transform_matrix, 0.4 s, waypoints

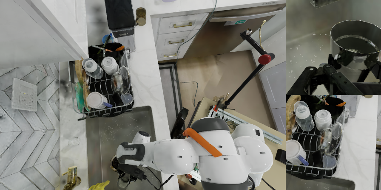R 403 451 140, -8 90 -43, 100 6 -5, 63. Camera 459 101 1070, 10 -19 -98, -89 -47 0
matrix: 0.017 0.997 -0.075 0.403 0.433 0.061 0.899 0.451 0.901 -0.048 -0.431 0.140; gripper: 0.063

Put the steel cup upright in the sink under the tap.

matrix: -0.018 0.998 -0.056 0.424 0.403 0.058 0.913 0.499 0.915 -0.006 -0.404 0.049; gripper: 0.024
